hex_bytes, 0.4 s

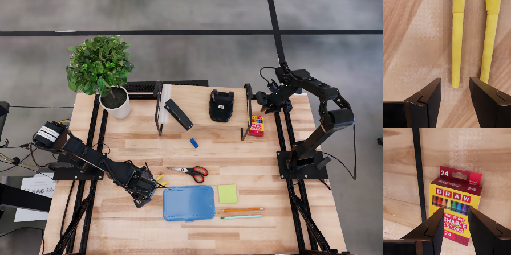R 354 965 541, -37 92 -12, 93 37 -3, 21. L -220 1015 186, 1 100 -1, 54 -1 -84, 25. Camera 1051, 1 91 42, 100 -1 0

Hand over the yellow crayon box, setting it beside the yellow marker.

86E82081D8207D685CC08800800800800800800AC0
